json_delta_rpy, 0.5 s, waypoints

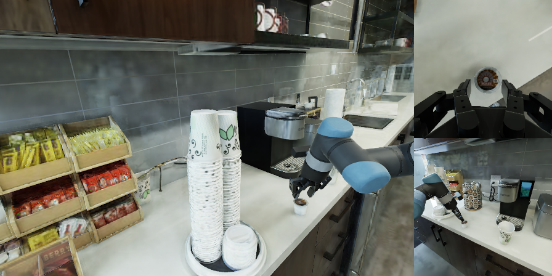R 514 -93 91, 34 -15 -93, -42 -91 0, 46. Camera 164 510 516, 81 -51 -31, -55 -83 -6

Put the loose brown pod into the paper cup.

{"arm": {"position": {"x": -0.7, "y": 2.8, "z": -0.3}, "rotation": {"roll": -0.2, "pitch": 0.0, "yaw": 0.0}, "grip": 0.56}}
